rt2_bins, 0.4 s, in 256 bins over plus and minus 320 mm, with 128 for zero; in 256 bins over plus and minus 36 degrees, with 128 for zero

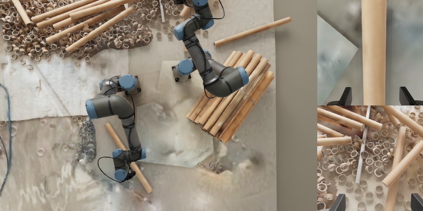R 376 -274 438, 50 2 -86, 0 -100 -2, 88. L -594 392 90, 0 0 -100, -32 95 0, 68. Camera -248 62 1624, 2 -1 -100, -25 -97 1

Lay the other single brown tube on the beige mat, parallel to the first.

0 138 112 124 129 137 100 0 128 128 128 128 128 128 56
